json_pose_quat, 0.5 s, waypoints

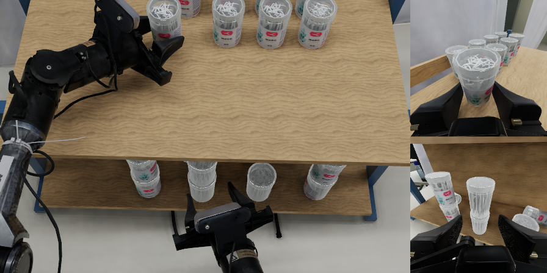R 310 -5 165, 91 24 -35, 25 -97 -1, 66. L 531 60 332, 60 -72 -34, -77 -64 -1, 47. Camera 5 20 989, 45 -2 -89, -5 -100 0
{"right": {"position": [0.310, -0.005, 0.165], "rotation": [0.076, -0.815, -0.100, -0.566], "gripper": 0.066}, "left": {"position": [0.531, 0.060, 0.332], "rotation": [0.241, 0.740, -0.349, 0.521], "gripper": 0.047}}

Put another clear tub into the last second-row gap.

{"right": {"position": [0.356, 0.007, 0.150], "rotation": [0.072, -0.812, -0.103, -0.569], "gripper": 0.067}, "left": {"position": [0.558, 0.035, 0.314], "rotation": [0.249, 0.739, -0.362, 0.511], "gripper": 0.004}}
